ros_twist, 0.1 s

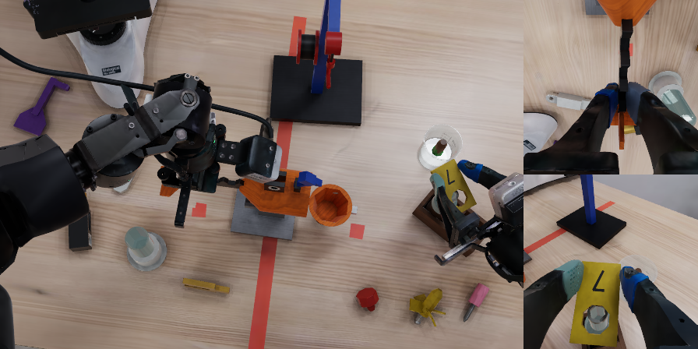R 348 -213 114, 75 60 -27, 63 -78 0, 34. L 307 91 108, 0 -1 -100, -100 2 0, 6. Camera 56 -18 910, 31 4 -95, 12 -99 0

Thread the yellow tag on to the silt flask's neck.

right_twist: {linear: {x: 0.028, y: 0.025, z: 0.001}, angular: {x: 0.00, y: 0.00, z: 0.00}}
right_gripper: {position: 0.000}
left_twist: {linear: {x: 0.000, y: 0.000, z: 0.000}, angular: {x: 0.00, y: 0.00, z: 0.00}}
left_gripper: {position: 0.000}
